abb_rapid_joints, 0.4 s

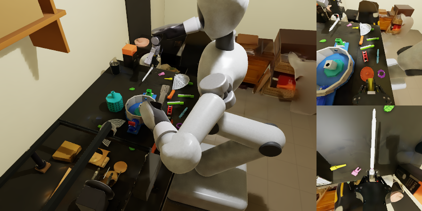R joints 87 62 -107 -78 9 22 58, 485 -411 76, 19 -5 -98, 98 -9 19, 18. L joints -65 69 96 -123 -37 27 -39, 235 94 90, -10 -60 -79, -99 5 9, 20. Camera 44 879 976, 21 -69 -69, -96 -29 0
T_ROB_R: MoveAbsJ [87.5,61.9,-107.2,-77.9,8.8,21.6,57.7], vmax, fine, tool0;
T_ROB_R: g_MoveTo 18.0;
T_ROB_L: MoveAbsJ [-64.7,68.7,95.6,-122.7,-37.3,27.2,-38.7], vmax, fine, tool0;
T_ROB_L: g_MoveTo 19.7;

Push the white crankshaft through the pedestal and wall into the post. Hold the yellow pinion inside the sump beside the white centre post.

T_ROB_R: MoveAbsJ [82.1,79.1,-107.4,-102.4,4.7,26.9,31.2], vmax, fine, tool0;
T_ROB_R: g_MoveTo 0.0;
T_ROB_L: MoveAbsJ [-65.1,47.6,84.7,-100.1,-46.4,35.4,-50.6], vmax, fine, tool0;
T_ROB_L: g_MoveTo 0.0;
